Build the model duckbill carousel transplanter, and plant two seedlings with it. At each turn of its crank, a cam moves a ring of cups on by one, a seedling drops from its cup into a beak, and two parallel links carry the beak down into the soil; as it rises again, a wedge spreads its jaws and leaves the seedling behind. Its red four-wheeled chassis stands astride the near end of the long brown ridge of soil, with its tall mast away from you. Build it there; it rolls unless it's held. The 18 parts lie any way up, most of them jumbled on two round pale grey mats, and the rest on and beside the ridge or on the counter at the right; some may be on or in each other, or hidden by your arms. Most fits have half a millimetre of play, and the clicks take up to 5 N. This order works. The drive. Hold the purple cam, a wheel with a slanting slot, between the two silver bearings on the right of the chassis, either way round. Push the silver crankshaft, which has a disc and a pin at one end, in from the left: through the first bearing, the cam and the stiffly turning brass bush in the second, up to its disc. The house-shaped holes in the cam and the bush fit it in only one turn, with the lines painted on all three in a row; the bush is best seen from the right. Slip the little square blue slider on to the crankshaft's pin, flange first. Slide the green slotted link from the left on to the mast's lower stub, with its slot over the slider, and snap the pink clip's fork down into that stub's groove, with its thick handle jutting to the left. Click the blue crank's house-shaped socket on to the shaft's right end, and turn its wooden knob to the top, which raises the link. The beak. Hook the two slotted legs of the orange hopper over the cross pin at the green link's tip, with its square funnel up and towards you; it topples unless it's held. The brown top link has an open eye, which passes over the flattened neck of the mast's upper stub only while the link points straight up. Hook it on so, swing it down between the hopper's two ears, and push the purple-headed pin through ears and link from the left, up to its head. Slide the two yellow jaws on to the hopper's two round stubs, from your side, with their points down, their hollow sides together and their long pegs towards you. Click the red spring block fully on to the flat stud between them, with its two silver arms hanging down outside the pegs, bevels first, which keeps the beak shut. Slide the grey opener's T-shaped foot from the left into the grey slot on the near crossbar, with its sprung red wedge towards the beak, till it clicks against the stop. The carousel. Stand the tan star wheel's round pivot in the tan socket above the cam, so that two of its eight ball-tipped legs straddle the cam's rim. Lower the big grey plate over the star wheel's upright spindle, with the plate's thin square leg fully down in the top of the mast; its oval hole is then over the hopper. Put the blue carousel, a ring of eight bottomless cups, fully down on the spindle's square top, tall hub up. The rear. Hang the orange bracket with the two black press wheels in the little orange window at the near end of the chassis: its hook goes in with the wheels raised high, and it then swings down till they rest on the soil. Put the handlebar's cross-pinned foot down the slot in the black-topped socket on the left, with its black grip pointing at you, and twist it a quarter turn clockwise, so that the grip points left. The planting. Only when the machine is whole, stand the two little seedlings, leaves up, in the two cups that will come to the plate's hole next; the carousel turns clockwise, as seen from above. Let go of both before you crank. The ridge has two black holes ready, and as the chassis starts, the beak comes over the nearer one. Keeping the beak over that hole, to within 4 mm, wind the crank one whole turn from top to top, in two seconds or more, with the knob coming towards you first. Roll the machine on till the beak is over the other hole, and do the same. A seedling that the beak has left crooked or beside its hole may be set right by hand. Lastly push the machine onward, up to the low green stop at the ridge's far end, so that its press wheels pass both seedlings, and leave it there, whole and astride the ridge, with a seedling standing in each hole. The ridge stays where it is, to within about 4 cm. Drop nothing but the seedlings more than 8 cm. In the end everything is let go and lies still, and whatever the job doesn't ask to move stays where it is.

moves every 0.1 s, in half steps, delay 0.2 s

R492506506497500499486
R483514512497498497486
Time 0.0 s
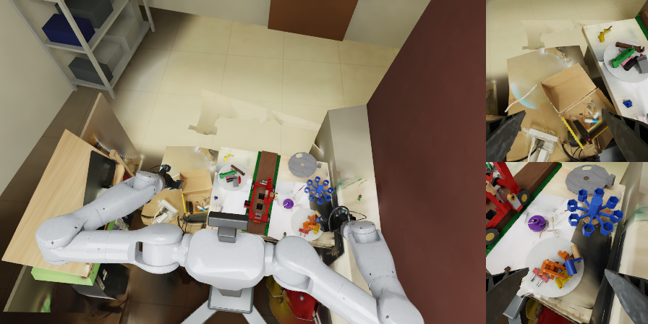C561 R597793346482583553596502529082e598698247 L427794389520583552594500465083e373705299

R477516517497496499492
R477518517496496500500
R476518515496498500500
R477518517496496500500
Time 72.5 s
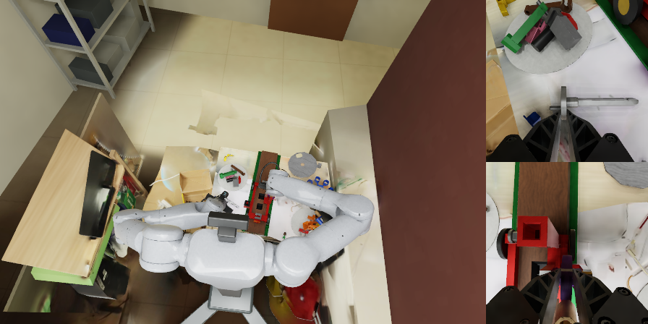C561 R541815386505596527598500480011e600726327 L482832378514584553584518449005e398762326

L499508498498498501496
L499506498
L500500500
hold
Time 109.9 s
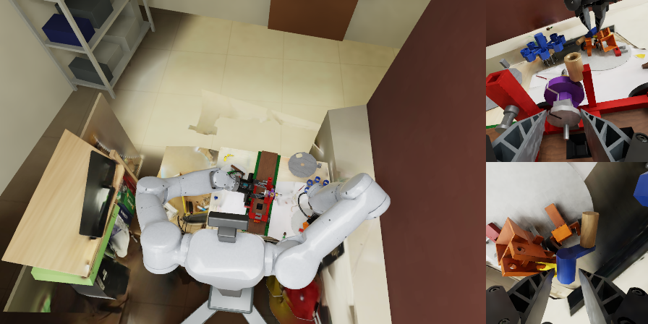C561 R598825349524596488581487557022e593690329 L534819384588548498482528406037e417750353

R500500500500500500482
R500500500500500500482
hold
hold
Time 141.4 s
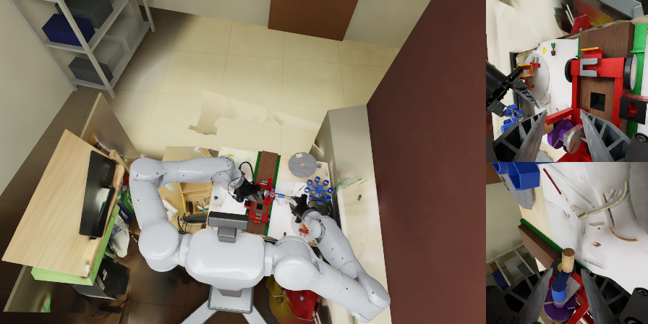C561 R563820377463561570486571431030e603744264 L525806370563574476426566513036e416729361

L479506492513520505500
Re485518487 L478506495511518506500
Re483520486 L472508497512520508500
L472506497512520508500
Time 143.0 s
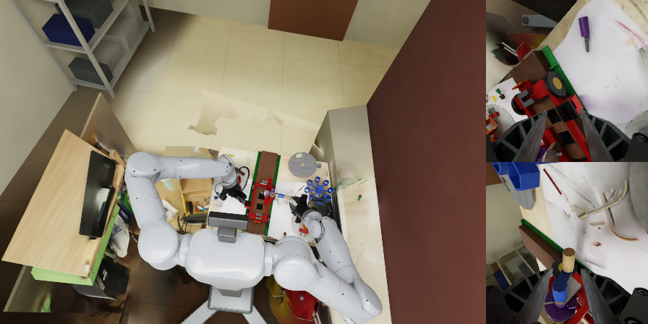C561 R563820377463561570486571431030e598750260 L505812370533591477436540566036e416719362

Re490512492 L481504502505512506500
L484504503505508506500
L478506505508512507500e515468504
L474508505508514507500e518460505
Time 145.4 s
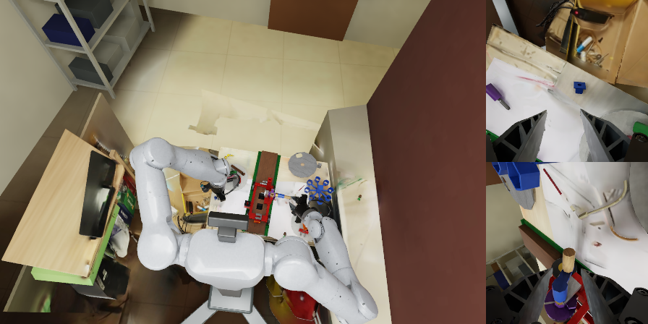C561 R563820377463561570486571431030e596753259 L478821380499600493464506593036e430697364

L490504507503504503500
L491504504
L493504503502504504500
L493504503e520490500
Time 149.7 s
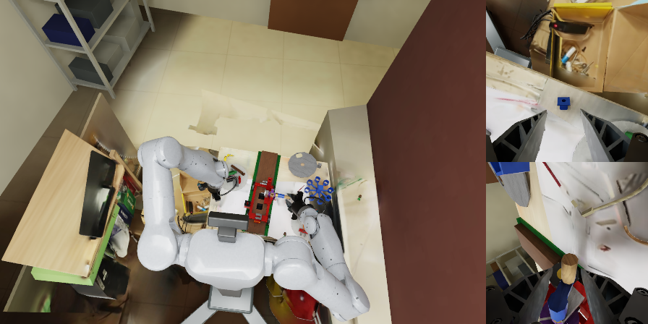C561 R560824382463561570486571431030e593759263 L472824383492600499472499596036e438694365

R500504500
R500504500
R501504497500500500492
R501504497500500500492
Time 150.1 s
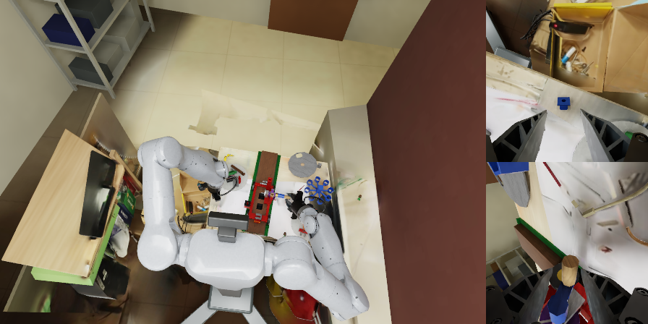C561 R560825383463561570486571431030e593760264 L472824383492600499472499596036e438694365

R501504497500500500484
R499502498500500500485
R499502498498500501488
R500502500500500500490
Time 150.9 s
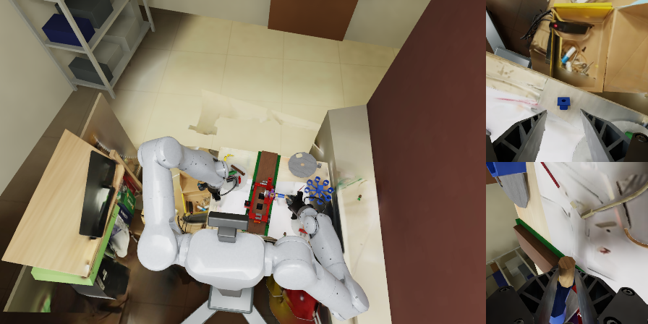C561 R560825383463561570486571431015e593760264 L472824383492600499472499596036e438694365

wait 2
R500498504
R500496509
R500492511
R501490513
R501488513
R502486514
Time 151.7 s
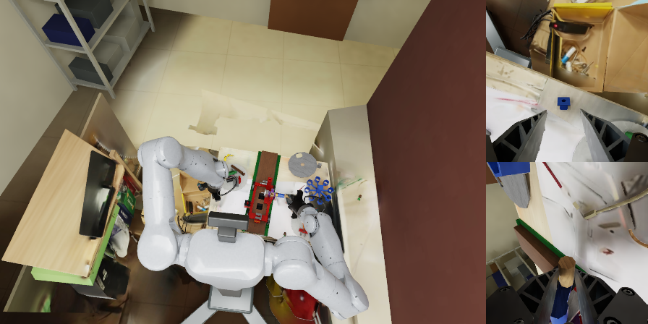C561 R560825384463561570486571431015e593760265 L472824383492600499472499596036e438694365

R502482514
R501478513
R500474511
R500472511
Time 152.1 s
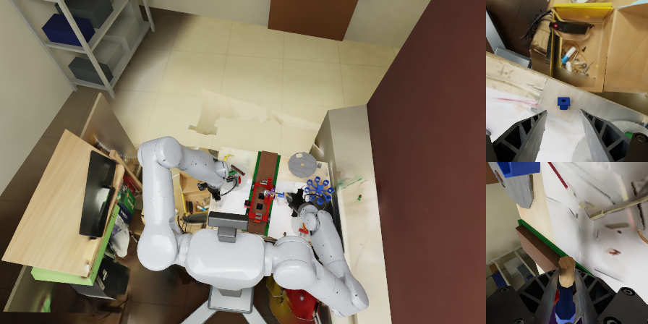C561 R560824385463562570486570430015e593760266 L472824383492600499472499596036e438694365

R501472506
R499474503
R498484501
R498484496
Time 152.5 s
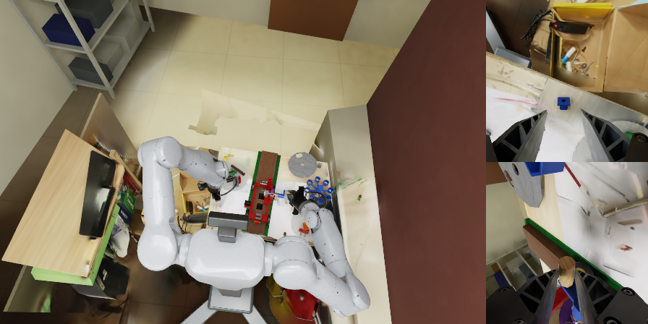C561 R561819387463561570486571431015e594759266 L472824383492600499472499596036e438694365

R497480493
R498486495
R497488493
R496486491
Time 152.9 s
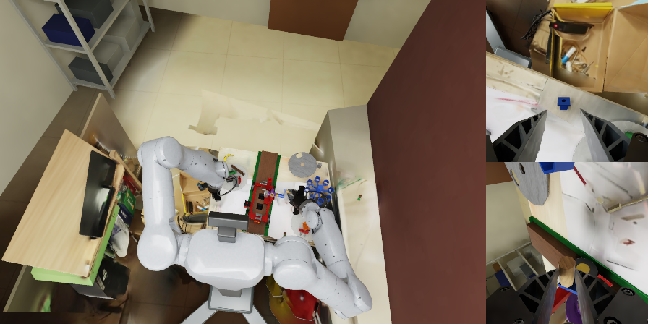C561 R560816386463561570486571431015e595758265 L472824383492600499472499596036e438694365

R497486488
R496488486
R496492486e491502484
R496494491e490504487
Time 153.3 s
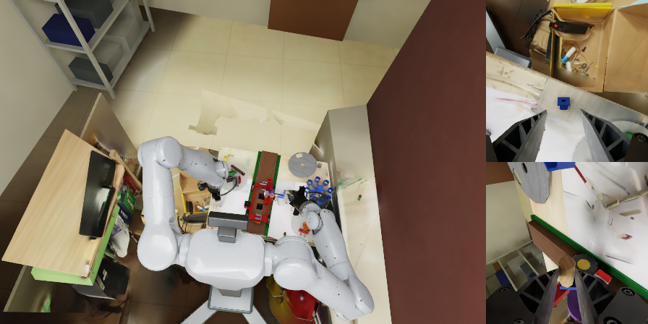C561 R560814384463561570486571431015e595756263 L472824383492600499472499596036e438694365

R498496495
R498496495
R498496495
R498498495
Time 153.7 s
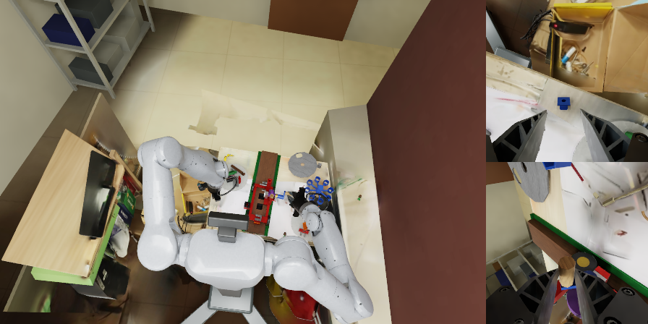C561 R560813382463561570486571431015e594756261 L472824383492600499472499596036e438694365

R498498495
R498498495
R498498495
R498498495
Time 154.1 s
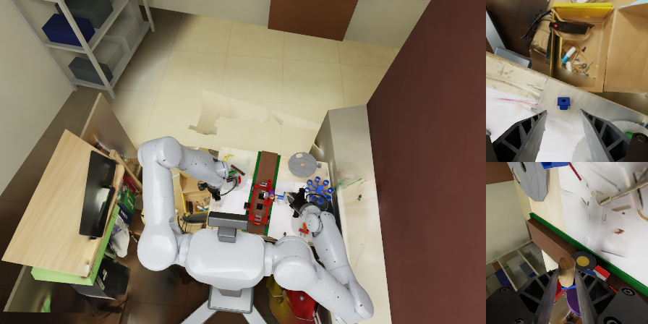C561 R559813381463561570486571431015e594756260 L472824383492600499472499596036e438694365

R498498495
R498498495
R498500495
R498500495
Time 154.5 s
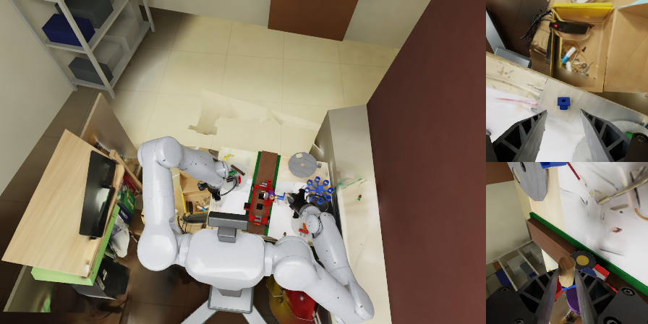C561 R559813380463561570486571431015e594755259 L472824383492600499472499596036e438694365

R498500495
R498500495
hold
hold
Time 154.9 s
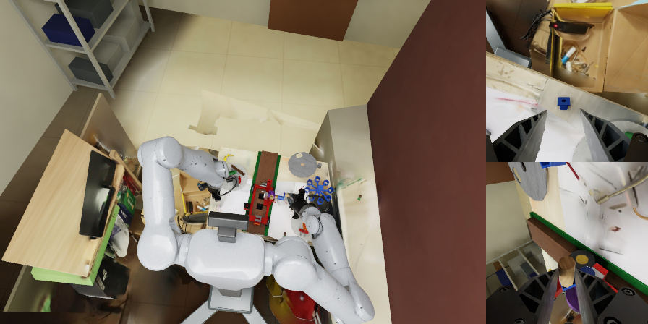C561 R559813380463561571486571431015e594755258 L472824383492600499472499596036e438694365

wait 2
R498502496
R498502495
R498502495
R498502495
R497502493
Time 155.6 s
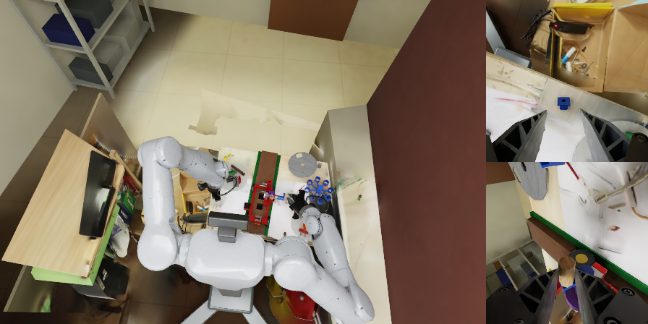C561 R559812379463560571486572432015e594755258 L472824383492600499472499596036e438694365

R497502493
R497502493
R498502490
R497504493
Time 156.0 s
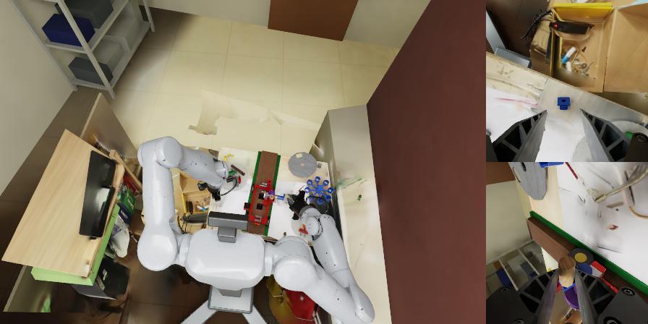C561 R559812378464560571486572432015e594754257 L472824383492600499472499596036e438694365

R498504496
R499502498
R498502496
R498504496
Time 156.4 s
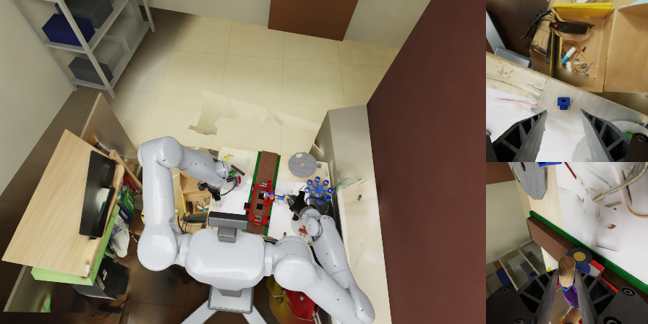C561 R559812378463560571486572432015e594754256 L472824383492600499472499596036e438694365

R499504498
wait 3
L500508500
L500518500
L498522501
L498518501502500499500
L498516501
L498512501
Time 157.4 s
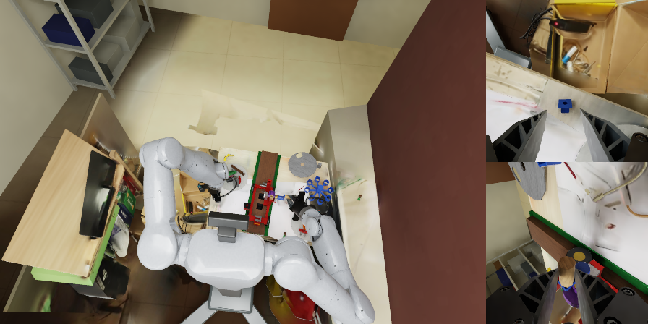C561 R559812377463560571486572432015e594754256 L472827383492600499472499596036e438696365

L496512502
L497512503
L498512501501500497500
L499510503
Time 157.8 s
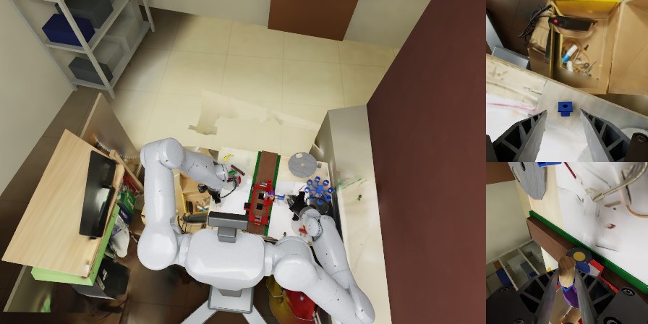C561 R559812377463560571486572432015e594754256 L472830383493600499472499596036e439698366

L496510502
L496510502
L497508503
L497508503
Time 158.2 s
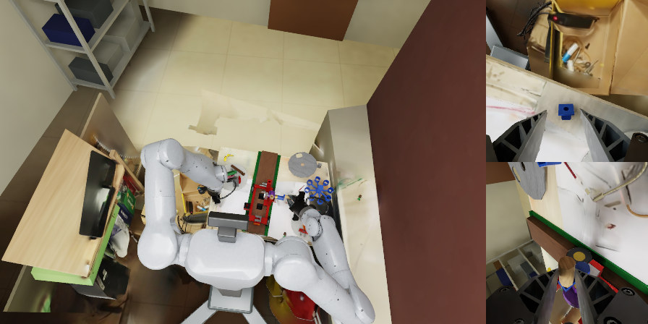C561 R559812377463560571486572432015e594754256 L472832382494600499472499596036e438700366

L497508503
L499506503
L499506503
L499508503
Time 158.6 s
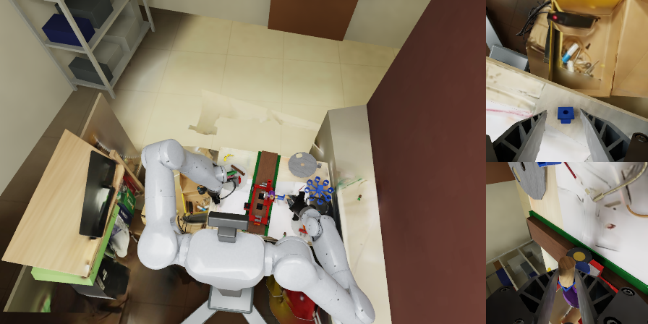C561 R559812377463560571486572432015e594754256 L471833382494600499472499596036e438701366

L499510503
L499508503
L499508503
L499506503
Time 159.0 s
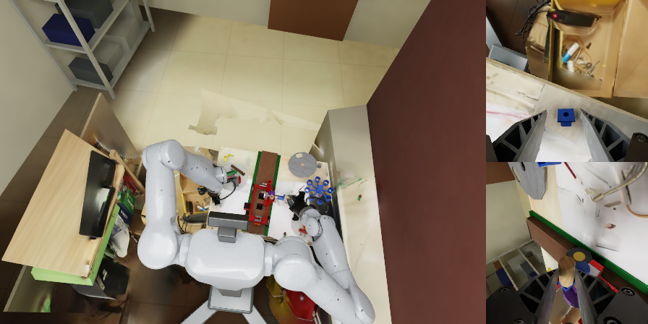C561 R559812377463560571486572432015e594754256 L471835382494600499472499596036e439702367

L499502503
L499500503
L498500505500498500464
L500500504500498500464
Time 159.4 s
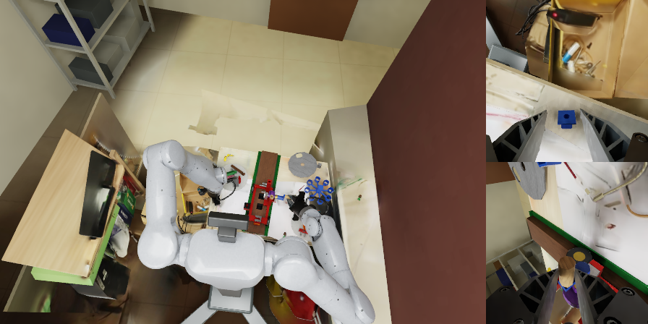C561 R559812377463560571486572432015e594754256 L471836382494600499472499596036e439703367

L499500503500500500479
L498500501500500500483
L498500501500500500483
L500500500500500500483
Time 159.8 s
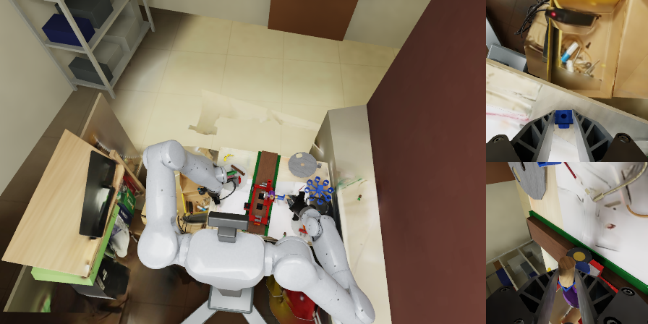C561 R559812377463560571486572432015e594754256 L471836383494600499472499596018e439703367

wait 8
R497502499500500500514 L500488500
R497502499500500500513 L500476500500498500490
R499502498500500500509 L503470501
L505468502
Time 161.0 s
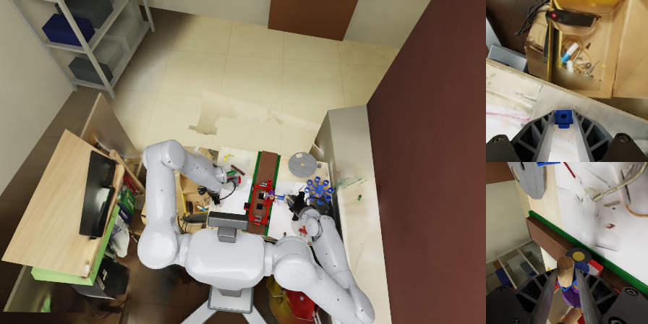C561 R558813377463561571486572431022e593754256 L471834383494600499472499596018e439702367

L504476500502498499490
R503498503 L507482501500482500490
L512486501499468498490
R511494495 L514490507501472497490
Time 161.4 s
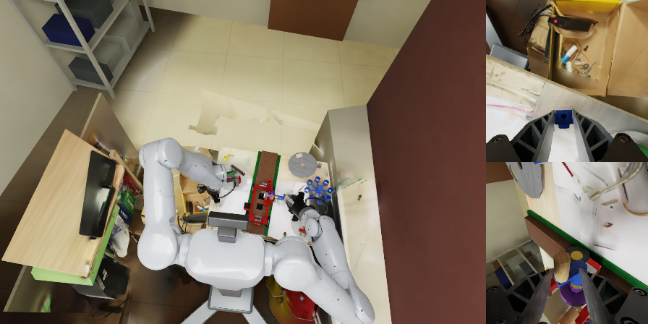C561 R558813377463561570486571431027e593754256 L471829383493600499468499595018e437698366

R519488489 L511496504500480500490
R521488484 L510500502500484500490
R521490484 L510500502500484500490
R514494487 L507498501499488498490
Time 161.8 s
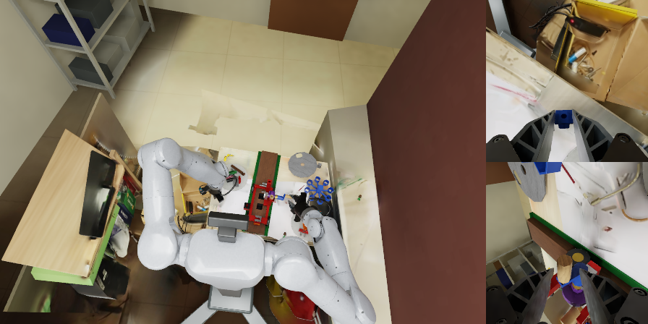C561 R561811376463560571486572432027e594753255 L472828383494600497451499587018e436698366

R514492487499498498500 L507498501501490497490
R515488485501494497500 L507498501502488499490
R519486483501494497500 L507500501500488500490
R520488482500496496500e492492482 L509500500499490498490
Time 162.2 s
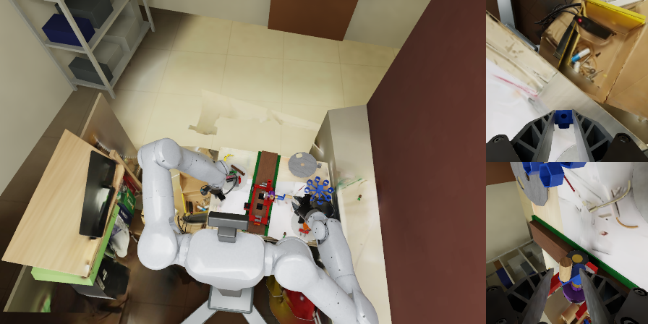C561 R565809373463560571488572432027e594750252 L473828383494600497442499582018e436699366

R520488482500494496500e490494483 L508498503500488500490
R519486483501494497500 L508498503500488500490
R513494490 L508500503
R512494488502496495500 L507500501502492499490
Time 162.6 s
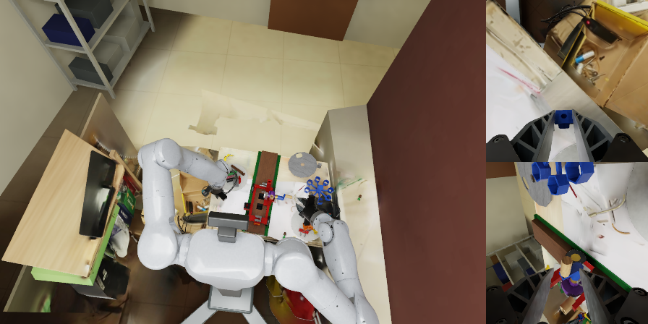C561 R568806370462561570493573432027e593748249 L474828383494600496435500576018e436699366

R512486484503490492500 L509498500502486499490
R516482482505488491500 L509498500499484498490
R516484482505488491500 L511498500499486498490
R513486485503490492500 L508500503500488500490
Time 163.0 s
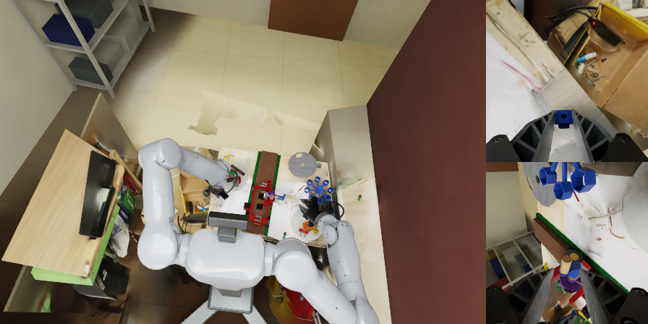C561 R571804367460561569500575434027e592746247 L474828383495600496429499570018e436700366

R515486485503490492500 L508500503500486500490
R517484484503488492500 L510498502502484499490
R519484483502488490500 L510498502502486499490
R519484483504488489500 L509498500499486498490
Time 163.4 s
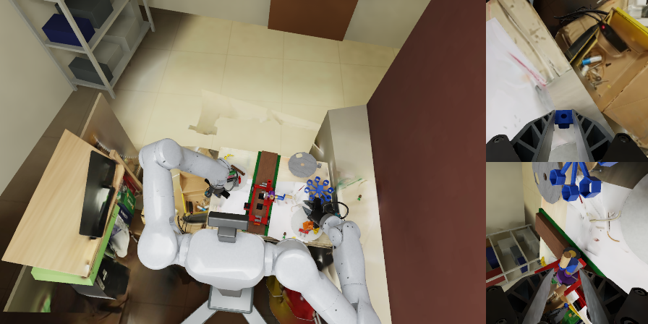C561 R574800364458561567510577437027e592743245 L475828383495600495421499561018e436700366

R515486485503490492500 L509498500499488498490
R515486485503490492500 L508498503500486500490
R517486484503488492500 L508500503500484500490
R519484483505488491500 L510500502502486499490
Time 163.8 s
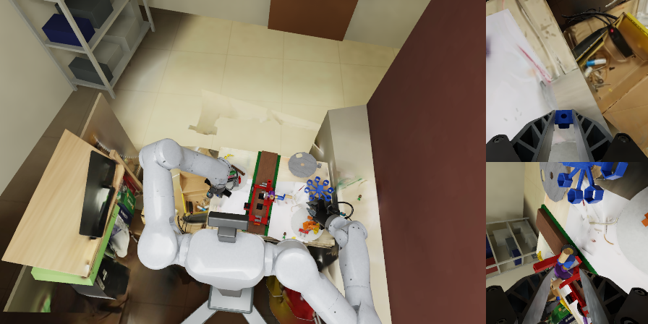C561 R577797361456562565521577440027e592741243 L476828383496600494415500553018e437700366

R519484485505488491500 L510498502500486500490
R516486486503492492500 L509498500499488498490
R516484486503492492500e506474495 L510498502501486497490
R515482485505488491500e509470496 L507500501500484500490
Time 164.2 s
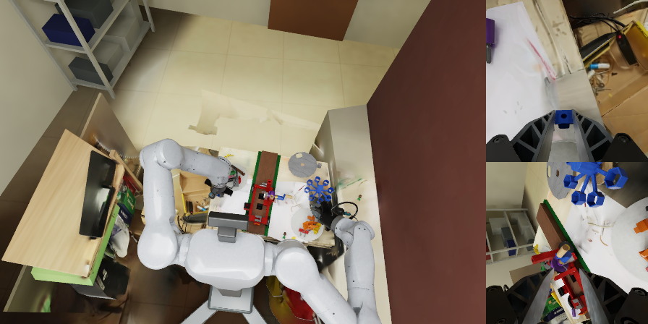C561 R580794358454563562531577445027e592739242 L477828383497600493410500543018e437701366

R516486482502486490500 L507500501500484500490
R516486482502488490500 L510498502500484500490
R516486486503490492500 L509498500500488500490
R516484486503490492500e507470497 L510498502502488499490
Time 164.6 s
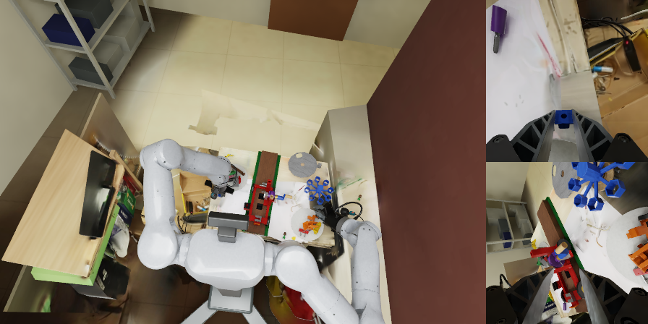C561 R583790354453564560541576450027e592735241 L478828383497600493405500532018e437701366

R518482486505488491500e510462498 L509498500499486498490
R515486480502486490500 L509498500499484498490
R516486482502488490500 L508500503500484500490
R514484487503490492500 L508500503500488500490
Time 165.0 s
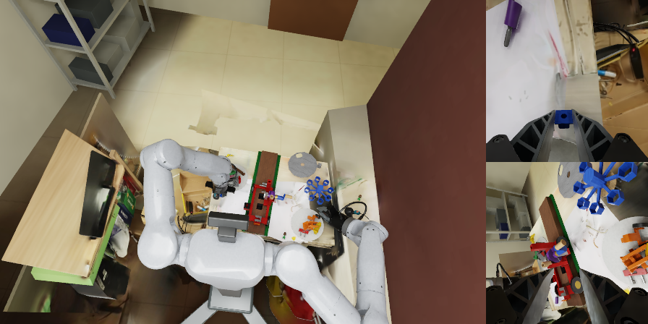C561 R586787351452566558550575456027e593731240 L479827383498600492402500522018e437702366

R509492491503496497500e512458501 L511498504500478500490e489510500
R502502495 L514498502499466498490e487512501
R500506496 L516498502499462498490
Re512468508 L512498503500462500490
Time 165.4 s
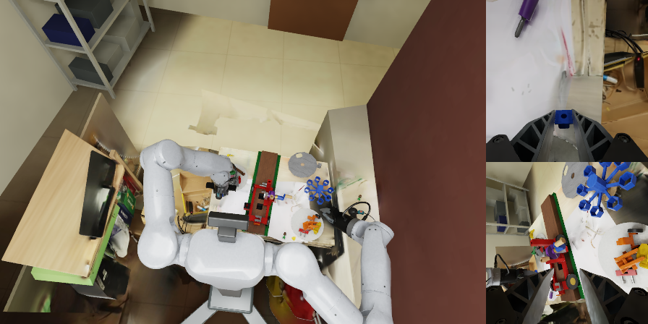C561 R588784349451566557555574461027e594726240 L480827384499600492400500506018e436703367

Re513460510 L514498502501464497490
R499506498 L512498503499464498490
L512498501499464498490
L514498502500462500490
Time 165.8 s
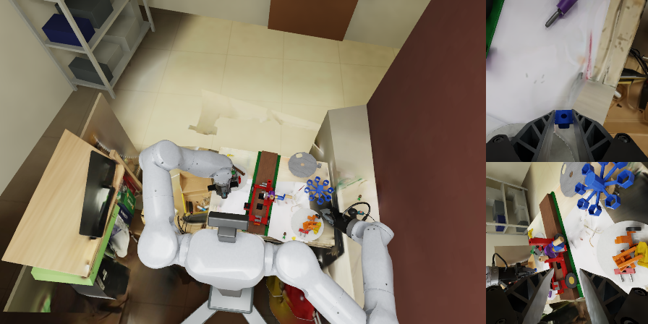C561 R588785349452567557555574461027e595721240 L482827384502600492402500478018e435705367

Re513454514 L513498501498462501490
Re515446515 L514498502499464498490
R499508492 L512498503499464498490
L514498502499462498490
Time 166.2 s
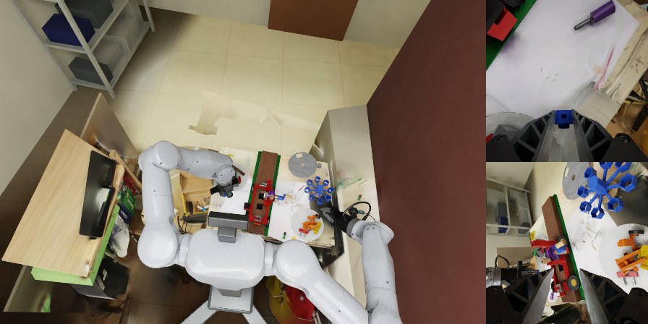C561 R589784349452566558555574461027e596718241 L484827384504600492412499452018e434707367

L516498502499462498490
Re511460515 L514498502499464498490
Re512456517 L514502502499464498490
R498506495 L515506504501464497490
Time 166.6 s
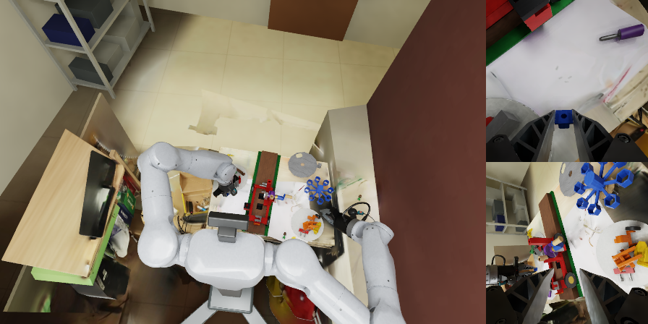C561 R589784349452566557555574461027e597715242 L486827384506600493429499429018e432709367

L510504502501480497490
L504506500
Re509470516 L504508500500498500490
Re508466518 L504510500
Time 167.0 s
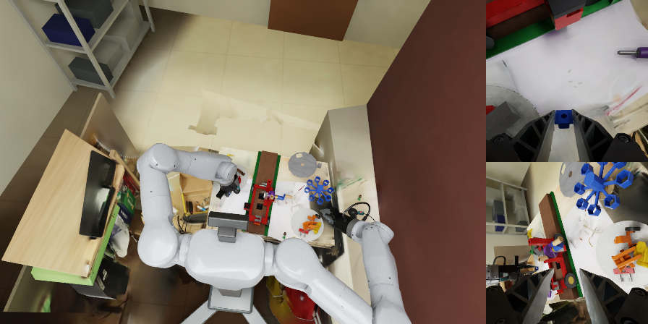C561 R589785349452567557555573460027e598711243 L488828384508600494444500417018e430711367

R498504496 L505510502
L505508502e496514500
L504508500499498498490e496514500
L504506498
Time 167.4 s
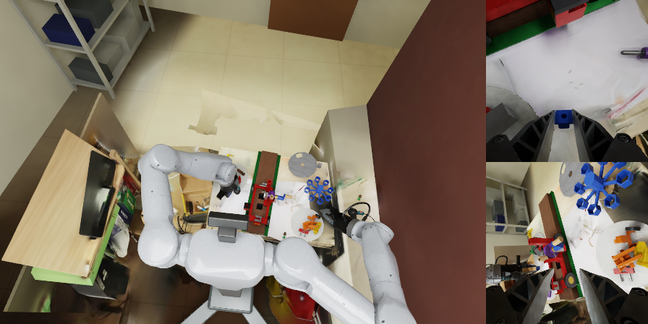C561 R588785349452567557555573460027e599707245 L488830385507600494444499417018e431713367

Re507476515 L502506504
Re507474515 L502506504
R498504496 L503506501
L503504501
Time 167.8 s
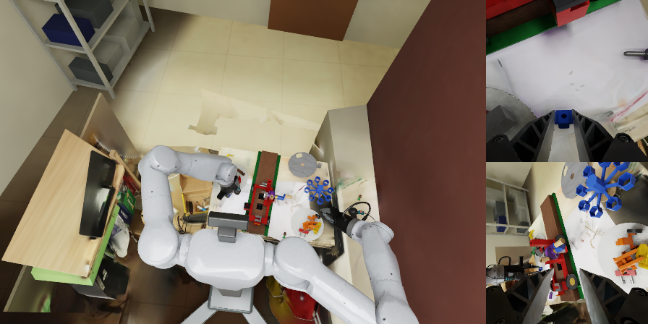C561 R589784349452566557555574461027e599705246 L488832384508599494445499416018e431715367

L503504501
L503506501
Re504480514 L502506499500498500490
Re505478515 L503506501
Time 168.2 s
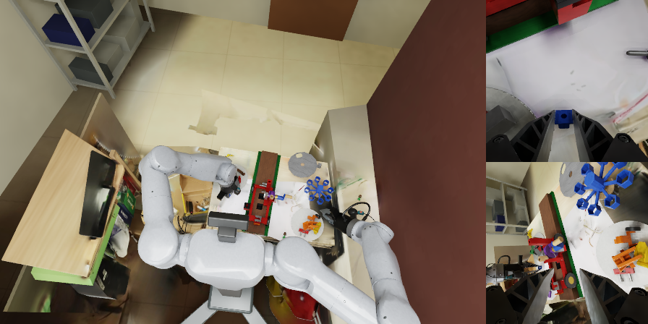C561 R588785349452567557555574460027e599704247 L488832385508599494446499416018e431716367

R500504496 L503506501
L503506501
L503506501
L503502501
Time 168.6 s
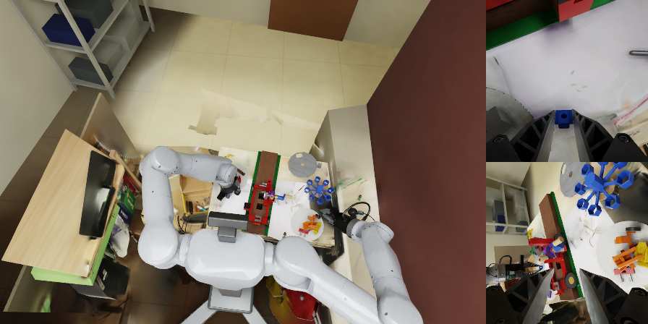C561 R588784349452567557555574461027e600702248 L488834385508599494446499416018e431716367

hold
hold
hold
hold
